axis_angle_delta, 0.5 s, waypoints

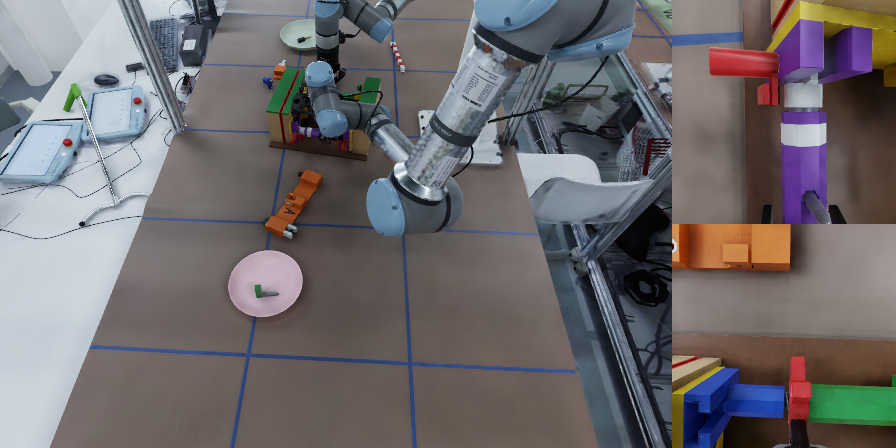R 458 -138 96, 0 0 -100, -99 17 0, 1. L 446 64 62, -5 -28 -96, -16 -94 29, 46. Camera 377 1112 1026, 3 -58 -82, -100 -4 0

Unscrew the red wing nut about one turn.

right position: 0.0 0.0 0.0; rotation: -0.88 0.18 -0.44 0.1; gripper: 0.0
left position: -0.4 0.1 0.1; rotation: 0.99 -0.13 -0.04 8.5; gripper: 0.6
